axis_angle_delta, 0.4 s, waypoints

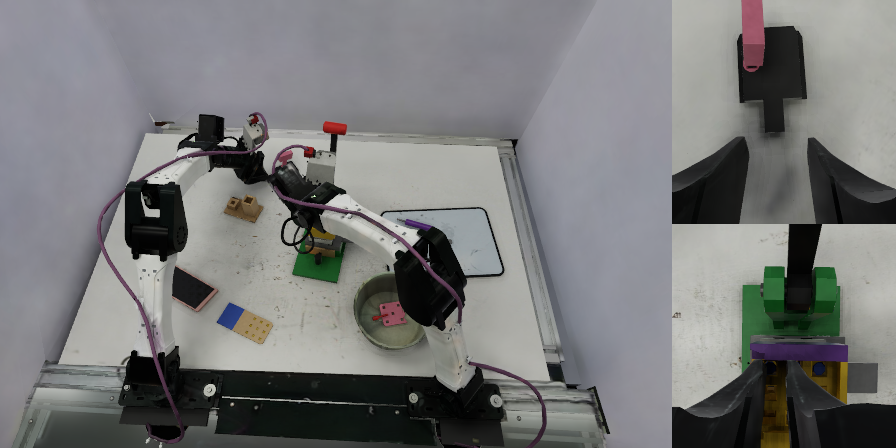R 402 2 131, 75 -12 -66, -16 -99 0, 11. L 582 174 52, 42 -71 -56, -86 -51 1, 40. Camera -152 -48 935, 54 1 -84, 3 -100 1

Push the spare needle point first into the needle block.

right position: -2.1 -0.3 3.4; rotation: -0.25 0.93 0.25 1.1; gripper: 3.6
left position: 0.0 0.0 0.0; rotation: 0.74 0.24 0.63 0.1; gripper: 4.0
